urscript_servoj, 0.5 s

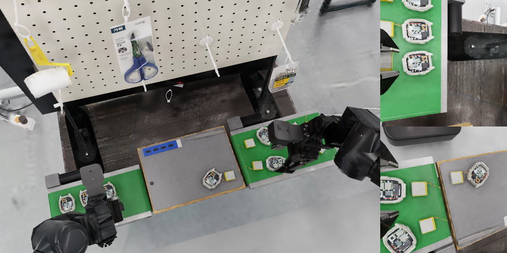R joints -41 -54 60 -90 -12 30 57, 468 -266 165, 8 41 -91, 98 -19 0, 57. L joints -29 41 -50 -92 96 40 55, 471 204 113, 43 2 -90, 3 -100 0, 26. Camera 161 56 1198, 40 -10 -91, -25 -97 0
servoj([-0.7175, -0.9479, 1.0476, -1.5744, -0.2177, 0.5293, 0.9972]) # right
rq_move(120) # right
servoj([-0.5083, 0.7141, -0.8769, -1.5995, 1.6684, 0.7033, 0.9670]) # left
rq_move(193) # left

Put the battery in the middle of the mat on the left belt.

rq_move(118) # right
servoj([-0.4912, 0.6968, -0.8646, -1.5771, 1.6398, 0.7059, 0.9439]) # left
rq_move(247) # left
